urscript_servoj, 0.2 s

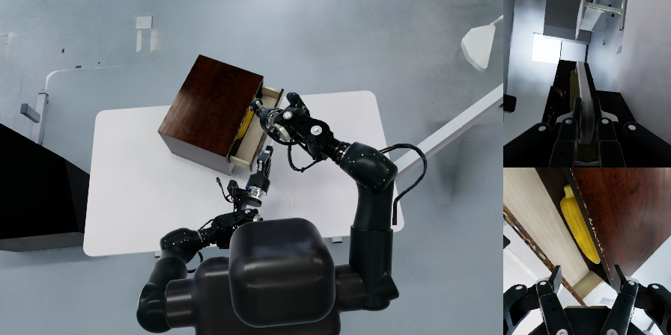R joints 107 -13 -20 63 28 -13 -39, 539 -44 257, 54 25 -80, 64 50 58, 66. L joints -34 -11 -15 -68 20 43 -28, 461 -72 147, 92 -38 -11, -17 -11 -98, 14. Camera 29 15 1253, 32 -2 -95, -9 -100 -1
servoj([1.8602, -0.2262, -0.3542, 1.0931, 0.4923, -0.2275, -0.6874]) # right
rq_move(63) # right
servoj([-0.5932, -0.1899, -0.2655, -1.1938, 0.3568, 0.7454, -0.4902]) # left
rq_move(213) # left

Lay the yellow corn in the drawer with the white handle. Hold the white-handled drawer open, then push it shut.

servoj([1.9382, -0.2478, -0.4208, 1.0899, 0.5475, -0.1736, -0.6924]) # right
rq_move(49) # right
rq_move(255) # left
